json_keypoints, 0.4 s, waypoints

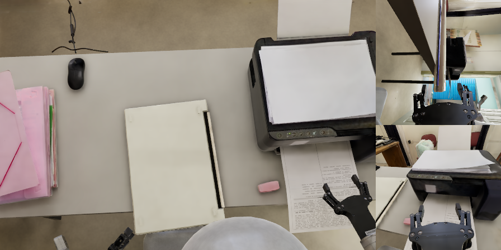R 246 -325 191, 92 25 -30, 25 -97 -3, 71. L 152 226 20, 75 -65 -12, 9 -8 99, 70. Camera 103 60 1147, 31 -1 -95, -3 -100 0
{"right": {"points": [136.0, -355.4, 226.9, 234.9, -281.7, 191.8, 257.9, -369.3, 189.4]}, "left": {"points": [62.1, 304.3, 33.7, 156.3, 223.0, 64.2, 148.3, 229.8, -24.9]}}

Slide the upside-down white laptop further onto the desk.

{"left": {"points": [59.8, 303.5, 34.1, 131.2, 198.3, 50.8, 167.3, 251.6, -12.7]}}
